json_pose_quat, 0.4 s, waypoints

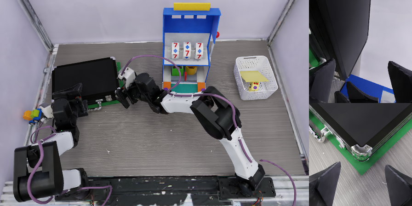R 395 164 73, 51 77 -39, 83 -56 0, 70. L 362 332 122, 91 18 -37, 37 7 93, 84. Camera -168 15 970, 49 1 -87, -1 -100 -2
{"right": {"position": [0.395, 0.164, 0.073], "rotation": [0.261, -0.735, -0.390, -0.489], "gripper": 0.070}, "left": {"position": [0.362, 0.332, 0.122], "rotation": [0.356, 0.526, 0.640, 0.432], "gripper": 0.084}}

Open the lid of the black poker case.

{"right": {"position": [0.417, 0.197, 0.064], "rotation": [0.262, -0.734, -0.389, -0.492]}, "left": {"gripper": 0.085}}
